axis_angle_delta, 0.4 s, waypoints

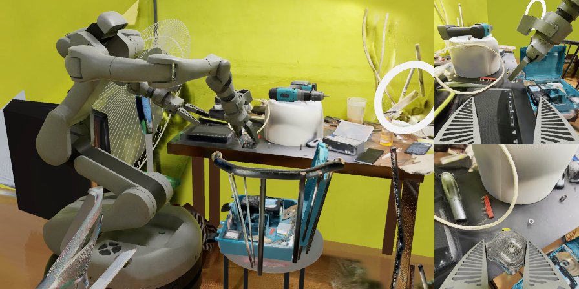R 492 232 258, 22 47 -86, 91 -42 0, 79. L 274 266 313, 92 2 -40, 2 -100 1, 119. Camera 1015 -1608 932, -32 88 -34, 94 34 0

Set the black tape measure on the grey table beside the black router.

right position: 0.0 0.0 -1.3; rotation: 0.18 -0.67 -0.72 0.1; gripper: 7.2
